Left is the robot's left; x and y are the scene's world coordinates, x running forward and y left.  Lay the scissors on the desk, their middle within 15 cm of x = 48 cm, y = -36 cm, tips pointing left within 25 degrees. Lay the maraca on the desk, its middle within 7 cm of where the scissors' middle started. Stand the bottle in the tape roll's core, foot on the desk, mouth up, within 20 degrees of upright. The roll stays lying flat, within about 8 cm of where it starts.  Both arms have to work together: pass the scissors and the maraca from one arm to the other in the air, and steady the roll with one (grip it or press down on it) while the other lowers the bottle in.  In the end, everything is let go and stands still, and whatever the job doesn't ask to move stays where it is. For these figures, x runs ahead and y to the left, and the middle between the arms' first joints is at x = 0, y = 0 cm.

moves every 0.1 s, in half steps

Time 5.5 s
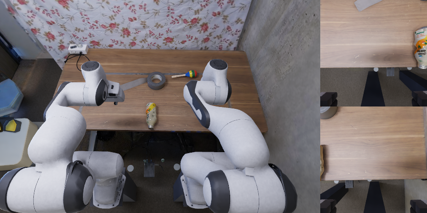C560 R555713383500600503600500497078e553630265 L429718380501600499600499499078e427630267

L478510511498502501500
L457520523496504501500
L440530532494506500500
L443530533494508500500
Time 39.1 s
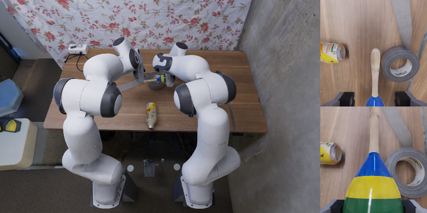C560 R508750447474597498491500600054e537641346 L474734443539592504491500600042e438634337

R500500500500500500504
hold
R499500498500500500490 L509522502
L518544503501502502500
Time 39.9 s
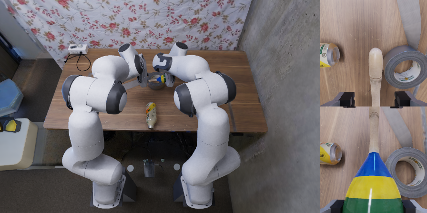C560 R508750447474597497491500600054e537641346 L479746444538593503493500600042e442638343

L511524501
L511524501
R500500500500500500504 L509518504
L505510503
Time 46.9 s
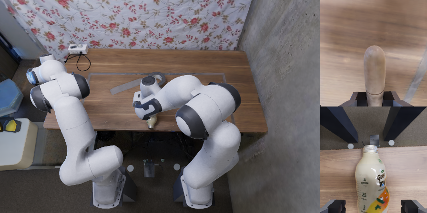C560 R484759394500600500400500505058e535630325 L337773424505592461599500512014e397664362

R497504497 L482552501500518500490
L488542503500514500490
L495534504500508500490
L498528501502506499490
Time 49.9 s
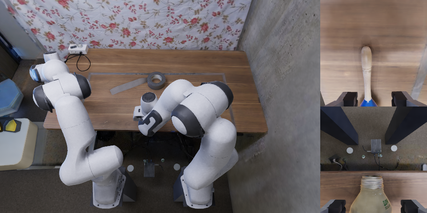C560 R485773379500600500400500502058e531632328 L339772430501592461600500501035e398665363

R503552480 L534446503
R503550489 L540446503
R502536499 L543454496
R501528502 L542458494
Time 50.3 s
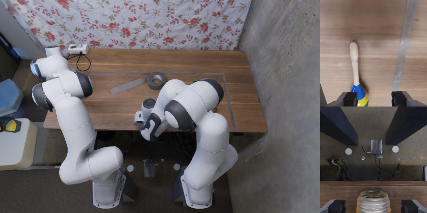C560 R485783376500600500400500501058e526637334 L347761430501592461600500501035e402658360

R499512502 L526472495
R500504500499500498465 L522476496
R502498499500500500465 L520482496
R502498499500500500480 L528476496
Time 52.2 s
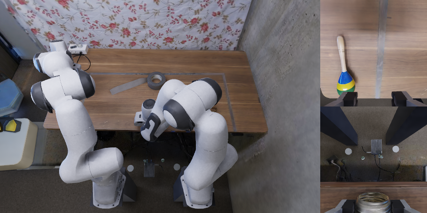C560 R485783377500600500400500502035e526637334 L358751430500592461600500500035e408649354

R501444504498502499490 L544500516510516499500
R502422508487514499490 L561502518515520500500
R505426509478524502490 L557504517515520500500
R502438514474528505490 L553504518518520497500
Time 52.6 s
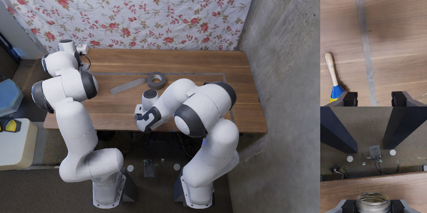C560 R486769378499599490401500514035e534631326 L369751434496596471599500486035e412645351

R503442516474528505490 L555504517516522497500
R502442514474528505490 L557502519516522497500
R503440518475528507490 L557504519515522496500
R504442522478528509490 L556504519517522495500
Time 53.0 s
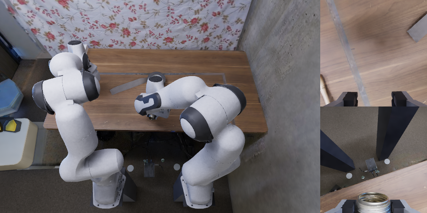C560 R487757382491596474406500535035e539628322 L381751439495598483595500470035e415642348

R504444522478528509490 L555502517517520493500
R506446527478528511490 L559502518517520493500
R509448533478528511490 L559502518514522492500
R512454540479528512490 L557504519514522492500
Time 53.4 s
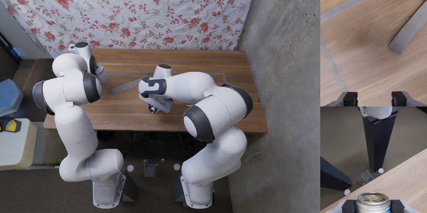C560 R489746388476590462416500554035e542627321 L393752443498600495589500455035e417640346

R512458542479528512490 L556504519514520492500
R512466549479528514490 L556502521514520492464
R513470551479528514490 L557502519514522490464
R514476554482528516490 L557502519514522490479
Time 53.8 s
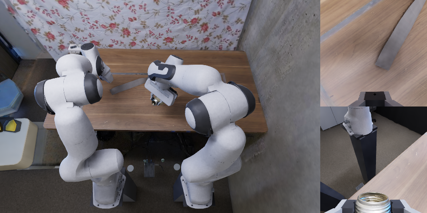C560 R492738397459580457429501570035e544629326 L405752447504600505581500441000e419639346

R514478556482528516490 L556502519514522490500
R517482558482530518490 L557502519513520488500
R517484558484528517490 L558502521513520486500
R517488560485528519490 L556504521513522486500
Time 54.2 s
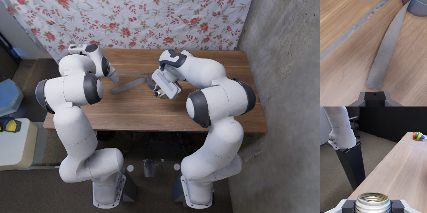C560 R495734409440568459445502583035e546631333 L418752451513598512570500429000e419640346

R515490558485528519490 L556504521513522488500
R516494562487528520490 L556504521511522487500
R518494561489528520490 L556504521511520487500
R516492562490528522490 L557504523510520485500
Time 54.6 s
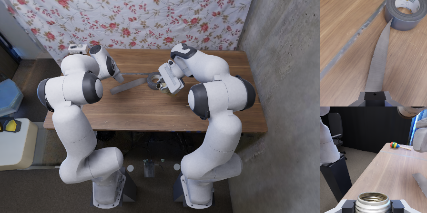C560 R499732421423555468463502593035e549635340 L430753456524596517558500419000e418642349

R518494561490530522490 L557504523510522485500
R520496561490528524490 L558506521508522485500
R517496560492528523490 L557506523508522485500
R518496561495528524490 L558506521508522483500
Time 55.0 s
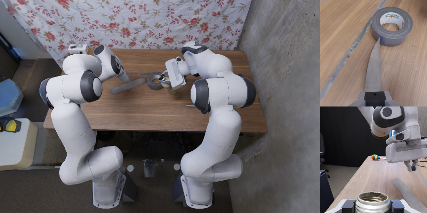C560 R503730434409539484483503599035e552639346 L442754460536591518544500410000e416645353

R518498561495528524490 L558506521508520483500
R518498561497528524490 L556510519506520484500
R518498563497528524490 L557512519506522484500
R518498561498528523490 L557514519505522482500
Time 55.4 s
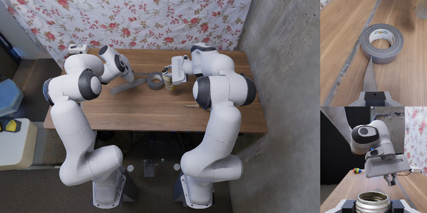C560 R507729446402522503504504600035e556642351 L454756463549586515529500404000e414651357

R518500561501528525490 L553516518503522482500
R511504537500516515490 L532510510501512489500
R509506531499514513490 L528512509502510491500
R508502535501514512490 L526512505502512491500
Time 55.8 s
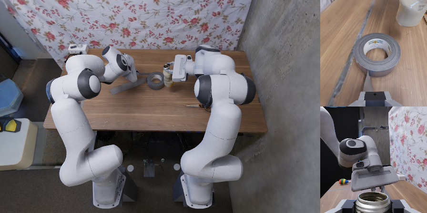C560 R510728455402509517517504598035e558646354 L462758465557582511519500402000e412656361

R514504542501518512490 L533516507501512489500
R509510524500510506490 L517512508502508493500
R503508518499504504490 L513508502501506496500
R503506518 L513506501501506496500
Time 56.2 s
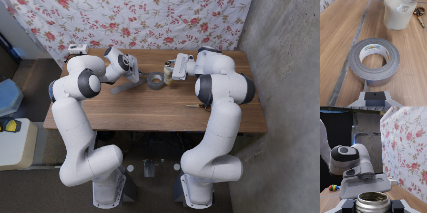C560 R511729460403504523523504597035e559648357 L466761466561579508513500401000e411660364

R506510521499502502490 L513512502501504496500
R507510517 L511512503501504496500
R504508513 L511508501
R504506513499502502490 L511506501501504496500
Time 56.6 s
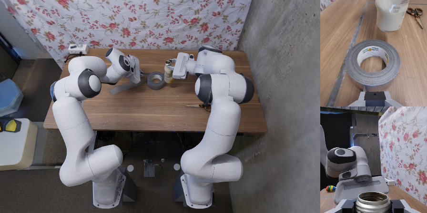C560 R512729463403503524524504597035e559650359 L469763466563577507511500401000e411662366

R504508515 L509508502e486518508
R503508510 L507508502499504496500e483518507
R502506506 L501504502
hold
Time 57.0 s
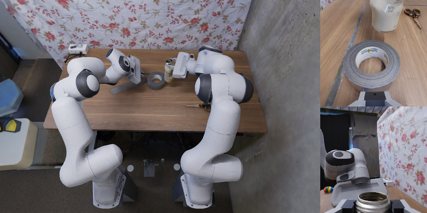C560 R513730465403502525525504597035e560652360 L470764466565576505509499400000e409665367

R500504500
R500504500
R500504500
R500504500
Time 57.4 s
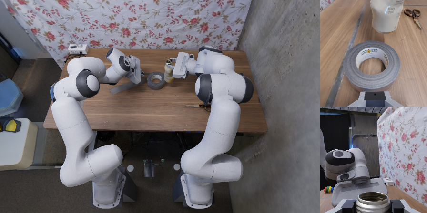C560 R513730465403502525525505597035e560652360 L470764466565576505508499400000e409665367

hold
hold
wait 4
R477500507 L518514503
R454500513 L536528508
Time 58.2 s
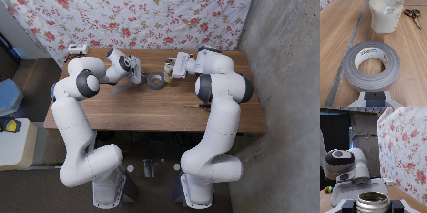C560 R511730465403502525525505597035e559652360 L471765466565576505508499400000e410666367

R435502521 L545542512
R436502523 L539544514
R467500514 L517524510
R472500512 L508518506
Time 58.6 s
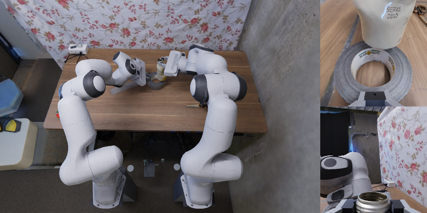C560 R500731468403503525525505597035e555654362 L478772468565576505508499400000e413672371

R472500510 L505518503
R462500513500502500490 L507524502500498500500
R471502508 L506518505
R483500507 L501508504
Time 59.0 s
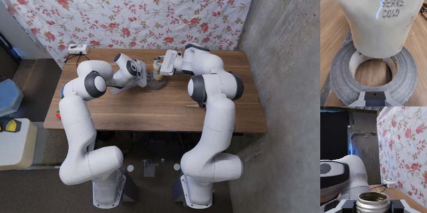C560 R494731470403503525525505597035e553656363 L479775468564576505509499400000e413674372

R487500506 L501506502
R483500507 L501508502
R483500505 L502508501
R485500504 L501506504
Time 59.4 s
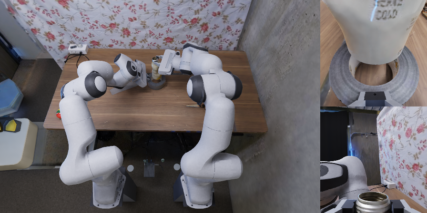C560 R491731471403503525525505597035e552656364 L479776468564576505509499400000e413674372

R485500506 L501506502e490512503
R485500506 L501508502e490512503
R491500505 L501506502
L501506502
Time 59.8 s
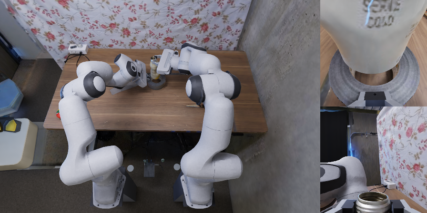C560 R489731472403503525525505597035e551657364 L479776468564576505509499400000e412675373

L501506502
L501506502
L501506502
L501506502
L501506502
L500506500
L500506500
R504504499 L500506500
R506510500 L500506500
R508514500 L500506500
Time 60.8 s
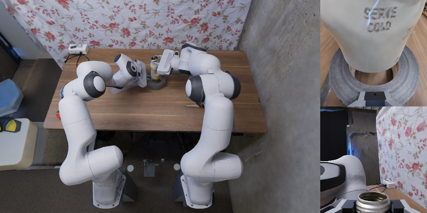C560 R489732472403503526526505596035e551657365 L479776468564576505509499400000e412675373

R509512502 L500506500
R507504502 L500506500
R504506501 L500506500
R499512498 L500506500
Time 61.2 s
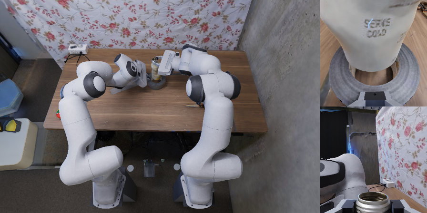C560 R491734472403503526526505596035e552659365 L479776468564576505509499400000e412675373

R499516498 L500506500
R500514500 L500506500
R501512502 L500506500
R500514500 L500506500
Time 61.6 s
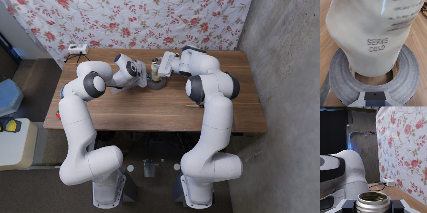C560 R491737472403503526526505596035e552660367 L479776468564576505509499400000e412675373

R500516500 L500506500
R500514500 L500506500
R501512502 L500506500
R500510500 L500506500
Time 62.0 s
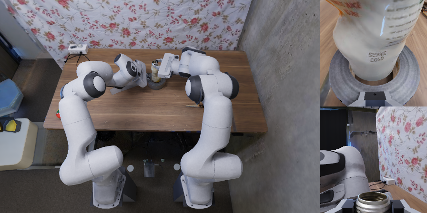C560 R490740472403503526526505596035e552662368 L479776468564576505509499400000e412675373

R500512500 L500506500
R500512500 L500506500
R500514500 L500506500
R501514502 L500506500
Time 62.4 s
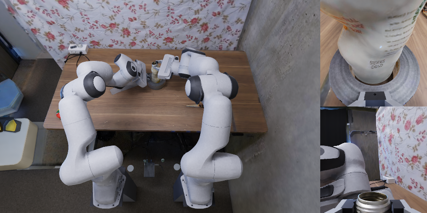C560 R490743472403503526526505596035e552663369 L479776468564576505509499400000e412675373

R501514502 L500506500
R501512502 L500506500
R500514500 L500506500
R500514500 L500506500
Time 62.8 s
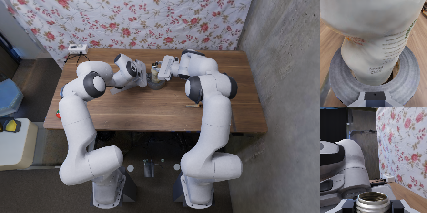C560 R490746472403503526526505596035e552665370 L479776468564576505509499400000e412675373

R500514500 L500506500
R500512500 L500506500
R501510502 L500506500
R501510502 L500506500
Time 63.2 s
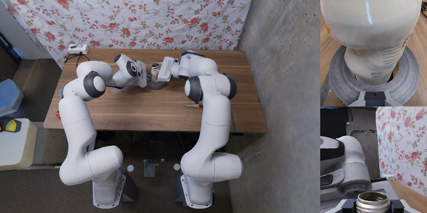C560 R491749472403503526526505596035e552667371 L479776468564576505509499400000e412675373

R501506502 L500506500
L500506500
L500506500
L500506500
L500506500
L500506500
L500506500
L500506500
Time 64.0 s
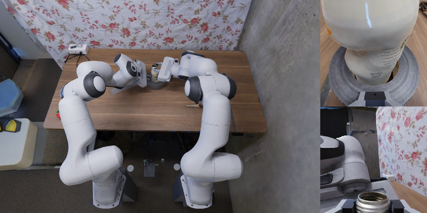C560 R491749472403502526526505597035e552667371 L479776468564576505509499400000e412675373

R500500500500502500526 L500506500
R500500500500502500526 L500506500
R499500498498500501521 L500506500
R499496498 L500506500
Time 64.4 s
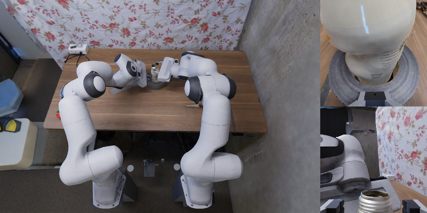C560 R490749472403503526526505596060e552668371 L479776468565576505509499400000e412675373

R502496499 L500506500
L500506500
L500506500
L500506500
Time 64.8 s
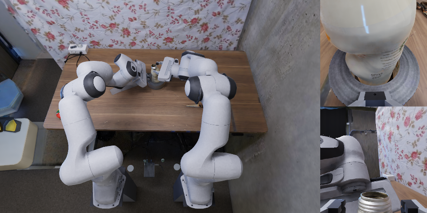C560 R491749472403502526526506596058e553667371 L479776468565576505509499400000e412675372

R524498491 L496482499
R550496486 L491458498
R568480482 L476438497
R563468482 L465436494
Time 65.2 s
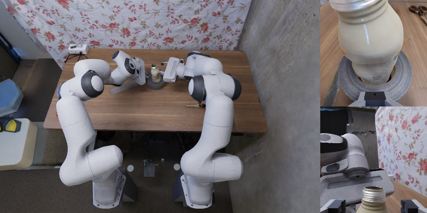C560 R501747470403502526526506596058e556664369 L476769469564577506509500400000e411670370

R545454483 L458448491
R537446485 L460452493
R535444490 L467450493
R533448491 L469452492
